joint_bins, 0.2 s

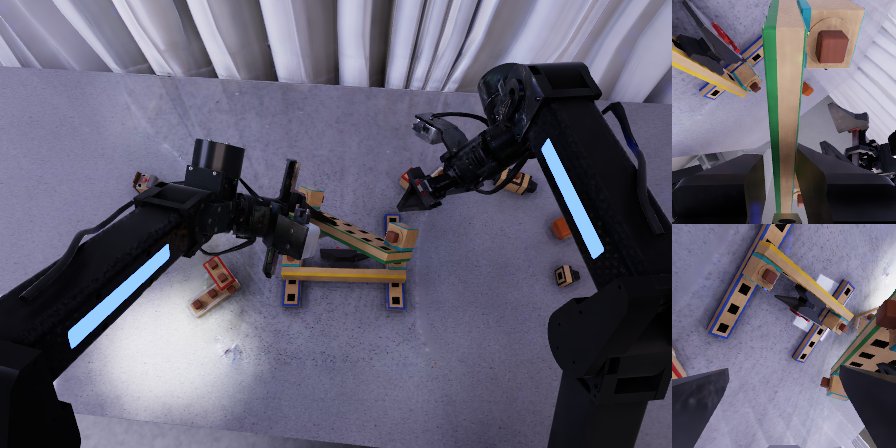R joints 4 134 127 -84 -33 -28, 440 -121 179, -6 56 -83, -53 69 50, 83. L joints -13 112 75 -22 55 97, 394 23 176, 11 -85 -51, 77 -25 58, 16. Camera 150 -6 709, 42 3 -91, 2 -100 -2

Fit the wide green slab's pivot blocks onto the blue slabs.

121 129 129 132 135 113 197 130 120 143 95 123 130 0
